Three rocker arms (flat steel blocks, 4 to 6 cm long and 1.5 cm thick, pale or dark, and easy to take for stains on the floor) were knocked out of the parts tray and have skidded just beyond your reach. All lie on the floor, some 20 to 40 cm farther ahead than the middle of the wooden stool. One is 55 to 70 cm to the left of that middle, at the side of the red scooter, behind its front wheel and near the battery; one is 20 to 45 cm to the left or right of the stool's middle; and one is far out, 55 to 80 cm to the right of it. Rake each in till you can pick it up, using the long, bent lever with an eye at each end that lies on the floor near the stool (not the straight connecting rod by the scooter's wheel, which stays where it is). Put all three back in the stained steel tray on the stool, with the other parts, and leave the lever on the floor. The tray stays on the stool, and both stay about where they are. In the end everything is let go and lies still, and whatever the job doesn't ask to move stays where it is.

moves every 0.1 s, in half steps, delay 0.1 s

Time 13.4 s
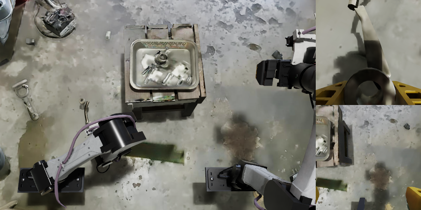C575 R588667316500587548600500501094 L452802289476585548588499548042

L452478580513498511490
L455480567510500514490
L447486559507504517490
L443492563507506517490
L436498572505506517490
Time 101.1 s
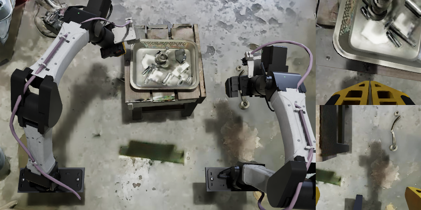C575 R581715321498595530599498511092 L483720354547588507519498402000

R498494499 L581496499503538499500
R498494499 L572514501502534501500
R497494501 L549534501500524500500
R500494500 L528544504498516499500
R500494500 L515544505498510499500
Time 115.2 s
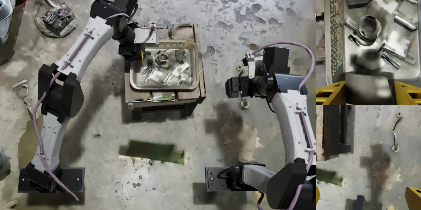C575 R581714321496595531599500512092 L496724355544590499499499400046

L509516499499506497490
L508514495499506497490
L508516495499506497490
L506508494499506497490
L503506491496506499490
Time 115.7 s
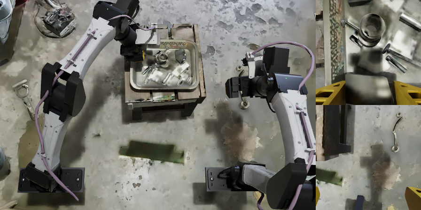C575 R581714321496595531599500512092 L497727356544590500498500400046

L503506491496506499490
L503502491499506497490
L503496491499506497490
L503492491499506496490
L503492491499506496490
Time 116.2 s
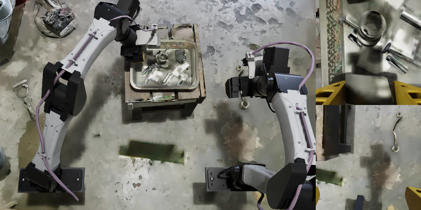C575 R581714321496595531599500512092 L497729356543590499498500400046

L503492491499506496490
L503492491499506496490
L503492491499506496490
L503492491499506496490
L503492491499504496490
L503492491
L505488493
L506482496
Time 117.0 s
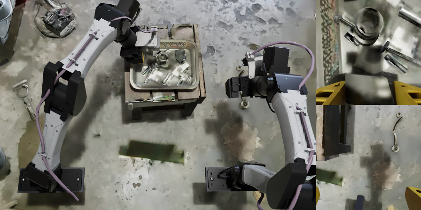C575 R581714321496595531599500512092 L497730355543590498497499400045

L506480496
L506480496
L501506503499500491490
L497532509498500489490
L494540504495500490490
L496542499494500494490
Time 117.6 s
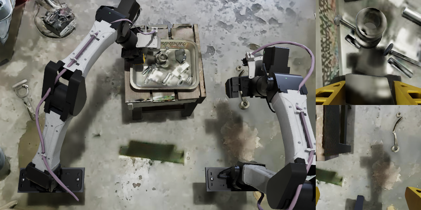C575 R581714321496595531599500512092 L498733356545589498496500400045

L492540499495498496490
L492540499494498498490
L491530497492498497514
L492520499494498498508
L492516499494498498506
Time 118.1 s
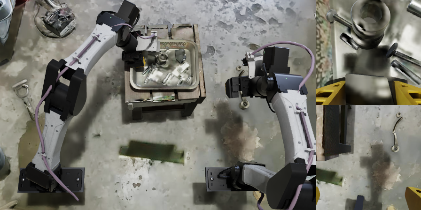C575 R581714321496595531599500512092 L499738356547588498495501400051

L490514498494498498500
L490514498494498498500
L490514498494498500500
L490512498494498498500
L492496504
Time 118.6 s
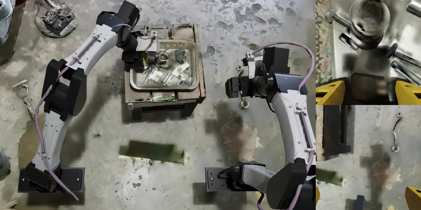C575 R581714321496595531599500512092 L499739356547588498495501400053

L493482508497498497500
L494444511502496494500
L495412513509496493500
L491384507507496492500
L490352505510498489500
L494334498515492488500
